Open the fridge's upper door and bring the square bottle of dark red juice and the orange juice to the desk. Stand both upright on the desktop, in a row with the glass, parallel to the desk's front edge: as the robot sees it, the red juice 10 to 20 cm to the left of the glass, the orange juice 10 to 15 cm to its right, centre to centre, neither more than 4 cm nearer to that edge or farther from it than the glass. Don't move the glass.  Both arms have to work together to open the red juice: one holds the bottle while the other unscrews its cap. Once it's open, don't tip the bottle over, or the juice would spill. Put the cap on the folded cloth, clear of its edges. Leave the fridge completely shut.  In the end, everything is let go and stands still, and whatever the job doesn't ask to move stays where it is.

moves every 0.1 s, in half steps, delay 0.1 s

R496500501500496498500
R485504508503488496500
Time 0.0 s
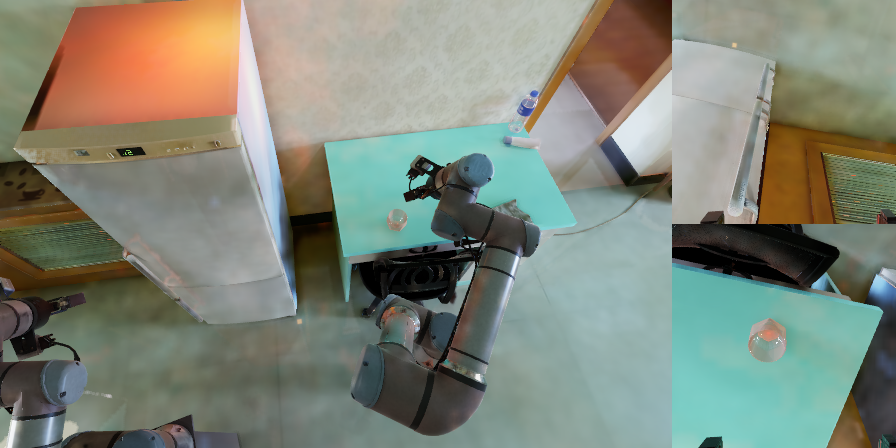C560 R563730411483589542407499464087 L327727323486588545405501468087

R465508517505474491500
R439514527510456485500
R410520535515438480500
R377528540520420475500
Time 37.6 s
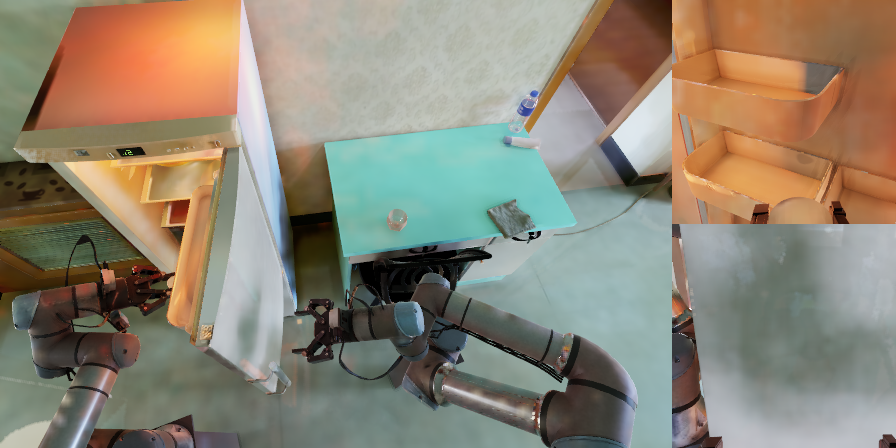C560 R471735309410544500500500600087 L395728339578547541546500411038

R508374570 L507358497500484500490
R505374576 L507354497500486500490
R502370581 L507348497502488500490
R500358593 L506332499502490500490
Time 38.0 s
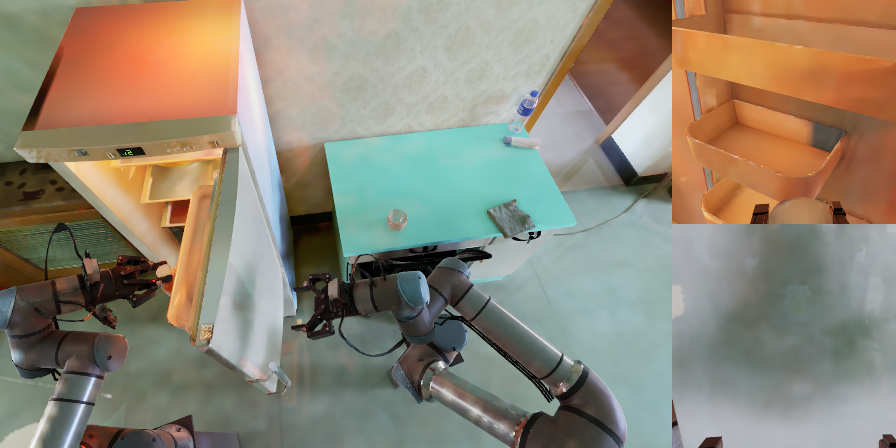C560 R472716319411546499499500600087 L396708339575548547553499415038

R498346603 L508320499502492500490
R500380581 L506358499502494500490
R498376581 L507354497
R496370582 L506352499502494500490
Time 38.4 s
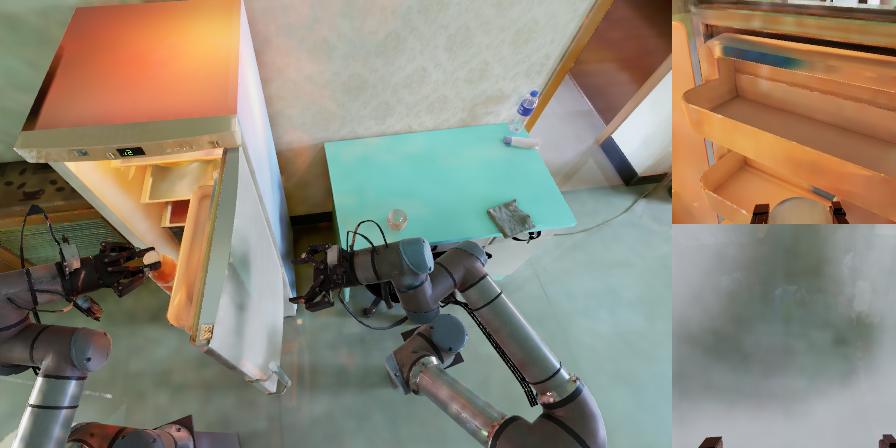C560 R471701329411546499499500600087 L397691339573548549556500417038

R484354578 L506336499502494498490
R472338575 L508322499502492498490
R475372555 L506360499
R460368538 L507356497
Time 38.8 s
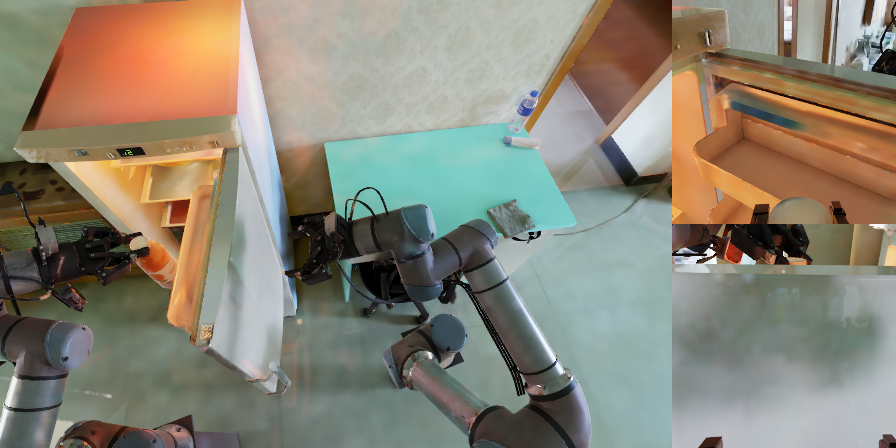C560 R469682340411546499499500600087 L397670339572547551558500419038

R446364522 L507350497500494500490
R430350510 L510336500
R419338502 L516322500500494500490
R434372498 L514362500
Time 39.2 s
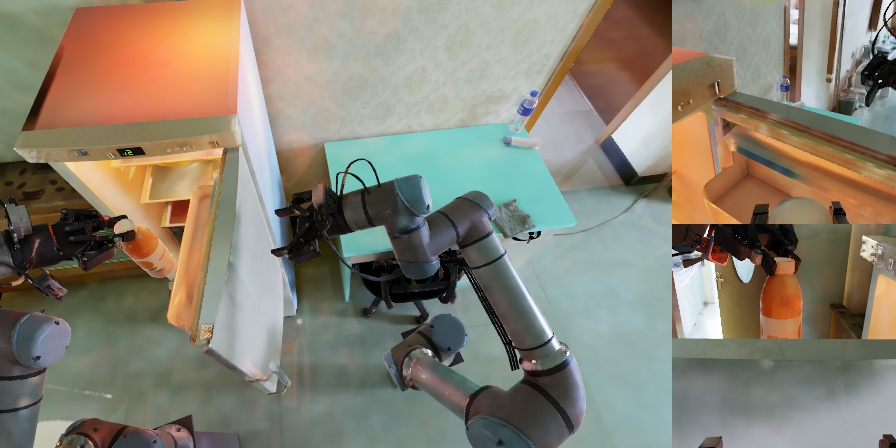C560 R463665343411546499499500600087 L398652340571547553560500420038

R432370496 L530364501
R428366493 L546364503502496500490
R420352492 L574362507
R412338491 L597360511
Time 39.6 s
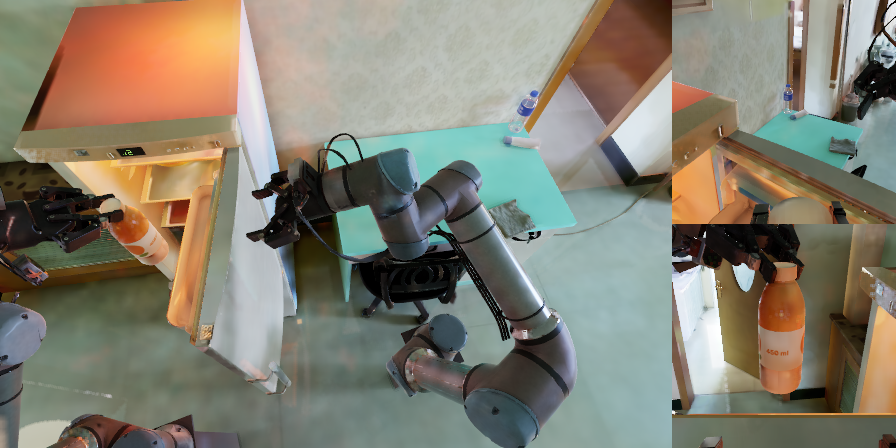C560 R454649342411546499499500600087 L403636340569547554561500421038

R432374492 L582392508
R430372491 L594396510
R429368491 L604398510
R443396491 L584420509
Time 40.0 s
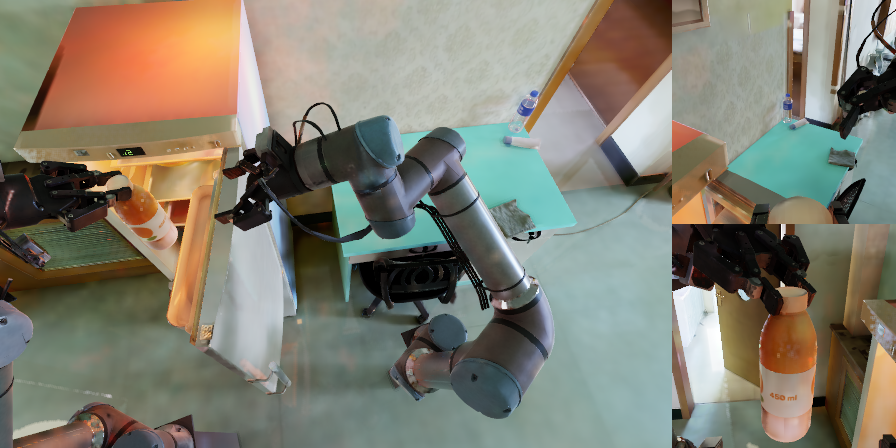C560 R446633342411546499499500600087 L412623342569548555562500421038

R458426494 L562442505
R477458494 L536466501
R488480496 L518480499
R496490497 L508490499
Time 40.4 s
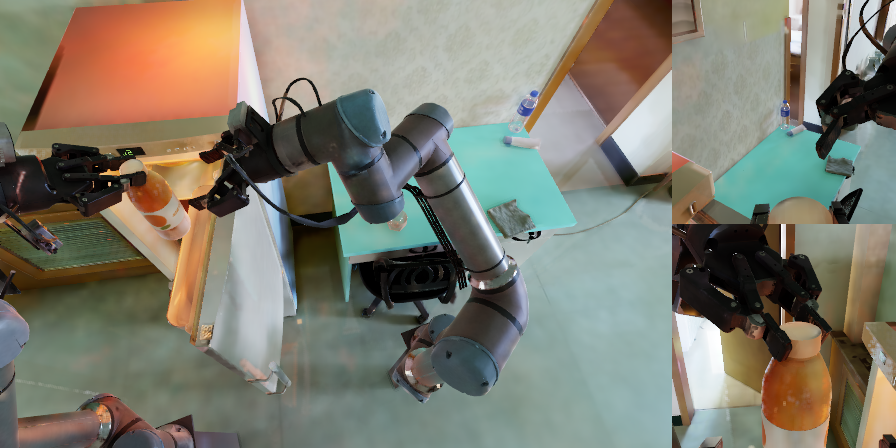C560 R440623341411546499499500600087 L421616343569547555562500421038

R498496498 L504492499
L500496498
hold
hold
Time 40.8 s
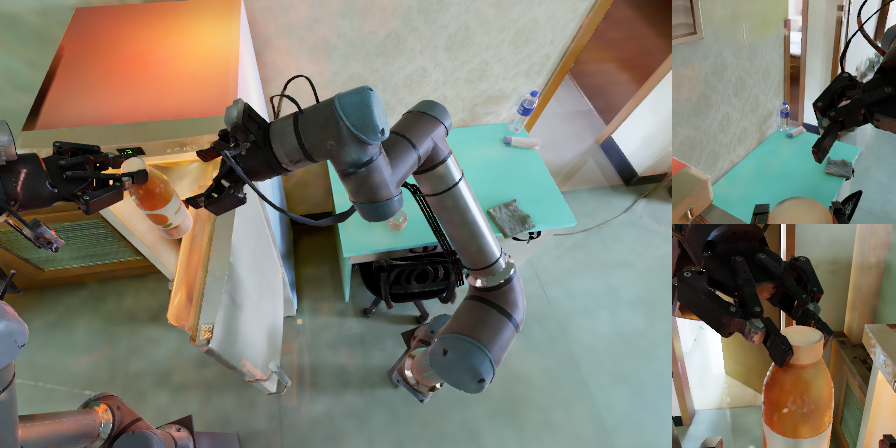C560 R440622341411546499499500600087 L422615342569547555562500421038

hold
R454526507
R367576508500500498500
R323602503
R342592502
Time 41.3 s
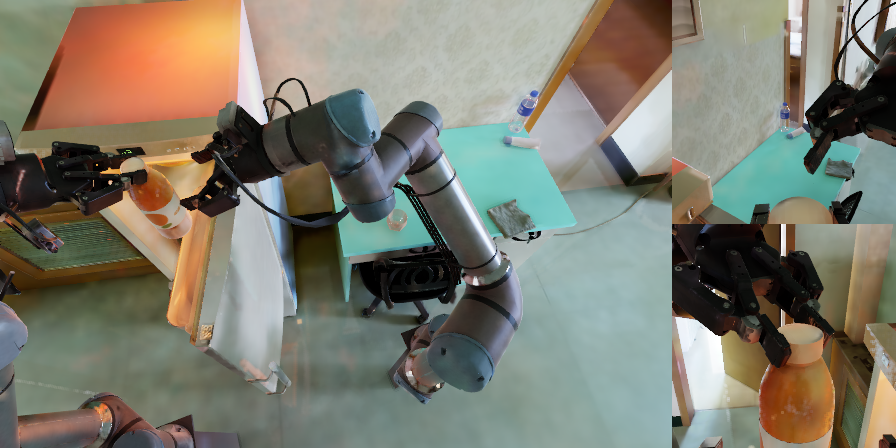C560 R434625341411546499499500600087 L421615342569547555562500422038

R387566497
R434540496
R466520497
R484510500
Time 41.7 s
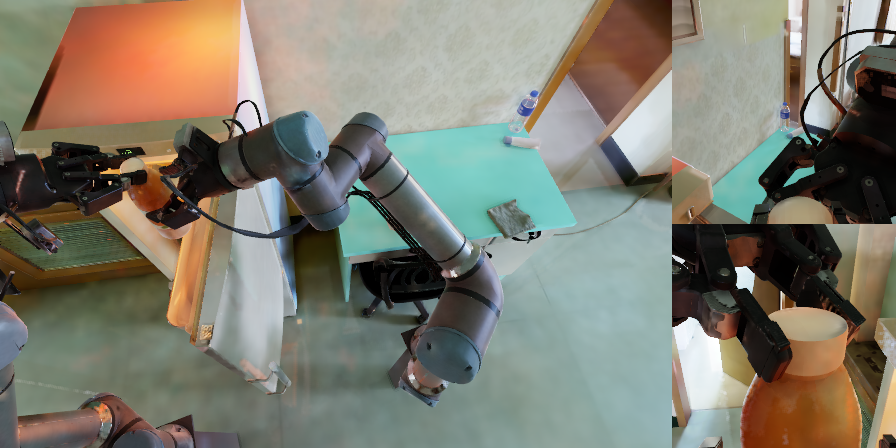C560 R419634341412547499499500600087 L421615342569547555562500421038

R492506501
R498502502
hold
hold
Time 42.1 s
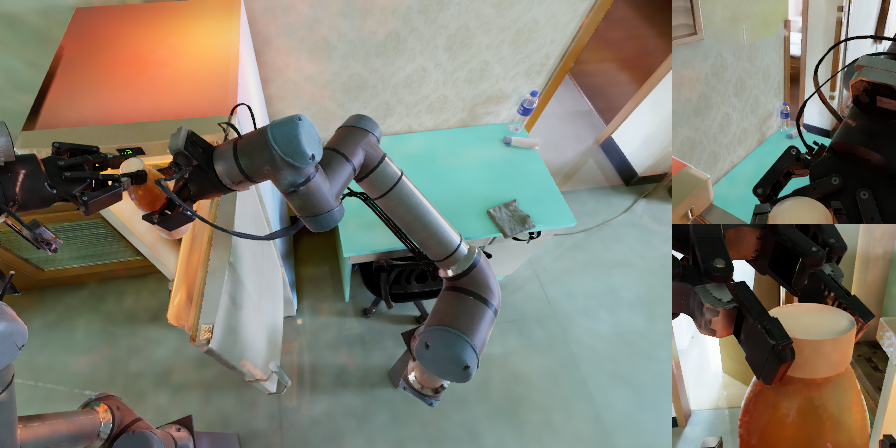C560 R417635341412547499499500600087 L421615342569547555562500421038

R502498500500502500460
R502498500500502500460
R502498500500502500460
hold
